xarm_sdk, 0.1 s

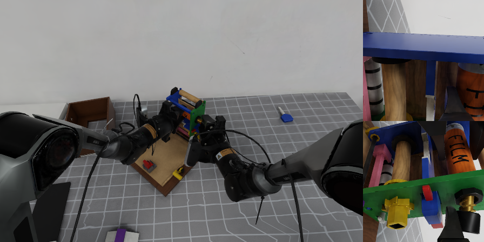R 404 -17 135, 94 29 -15, 22 -21 95, 38. L 455 51 132, 74 -65 -19, 14 -12 98, 28. Camera 11 38 597, 66 2 -75, 0 -100 -3
right.set_servo_cartesian([403.6, -16.7, 135.2, 99.1, -15.4, 104.7])
right.set_gripper_position(324)
left.set_servo_cartesian([455.4, 51.3, 132.4, 100.7, 0.1, 48.8])
left.set_gripper_position(236)

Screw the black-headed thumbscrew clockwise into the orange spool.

right.set_servo_cartesian([403.7, -15.8, 132.4, 99.9, -14.8, 105.3])
right.set_gripper_position(326)
left.set_servo_cartesian([455.2, 51.2, 132.4, 100.7, 0.2, 48.7])
left.set_gripper_position(0)
